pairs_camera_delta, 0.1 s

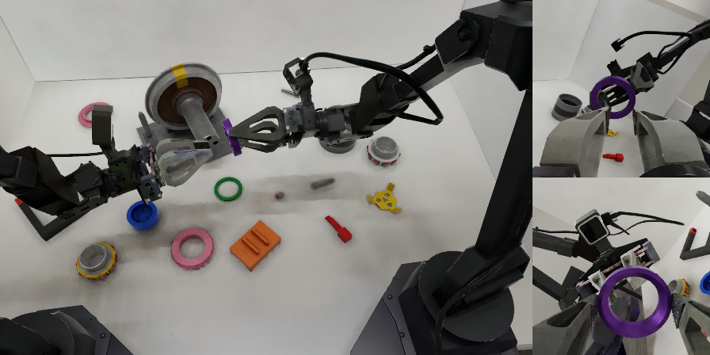R -46 -67 615, -99 13 -8, -7 9 99, 61. L -99 -42 598, 93 -34 15, 30 42 -86, 24. Camera 715, -1 -56 -83

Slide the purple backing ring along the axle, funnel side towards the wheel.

R: position x=+0 y=+0 z=+0 rotation rx=-0.2 ry=+0.0 rz=+0.0 grip=-41 | L: position x=-1 y=+6 z=-4 rotation rx=-0.7 ry=+2.2 rz=-0.7 grip=-1
